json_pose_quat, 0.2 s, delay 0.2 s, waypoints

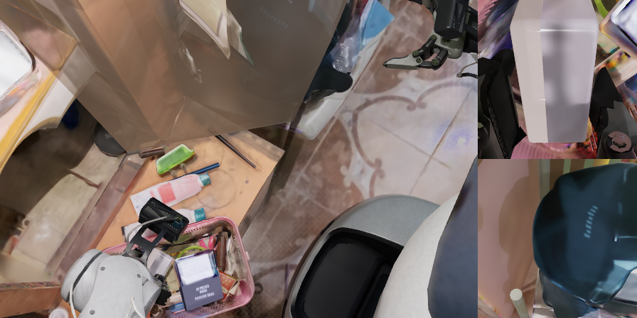R 251 -351 158, 93 25 -28, 27 -96 3, 121. L 397 170 56, -1 -7 -100, -100 4 0, 40. Camera 280 82 1078, 8 -15 -99, -88 -48 0
{"right": {"position": [0.251, -0.351, 0.158], "rotation": [0.068, -0.791, -0.117, -0.597], "gripper": 0.121}, "left": {"position": [0.397, 0.170, 0.056], "rotation": [0.028, 0.692, -0.721, 0.024], "gripper": 0.040}}

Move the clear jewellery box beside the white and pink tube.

{"left": {"position": [0.398, 0.160, 0.113], "rotation": [0.028, 0.693, -0.720, 0.026], "gripper": 0.028}}
